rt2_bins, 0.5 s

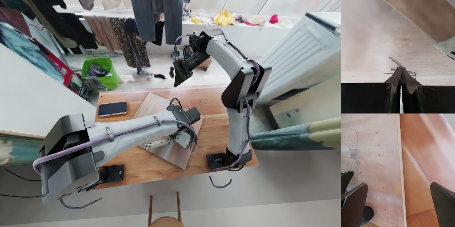R 429 -98 125, -7 71 -70, 68 -48 -55, 87. L 200 -4 42, 11 6 -99, -73 68 -4, 1. Camera 60 5 565, 38 -8 -92, -10 -99 5

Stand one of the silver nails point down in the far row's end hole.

0 128 128 128 128 128 128 0 128 128 128 128 128 128 255
